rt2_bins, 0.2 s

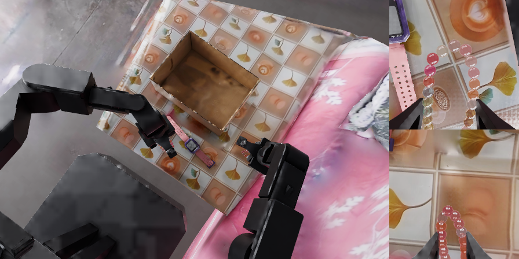R 516 -330 70, -3 30 -95, 100 7 -1, 24. L 397 -37 69, -6 -12 -99, -93 37 1, 49. Camera 344 -215 947, 16 11 -98, 55 -84 -1

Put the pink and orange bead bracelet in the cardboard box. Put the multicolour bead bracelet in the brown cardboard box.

0 129 129 132 129 127 127 213 129 128 131 127 128 128 158
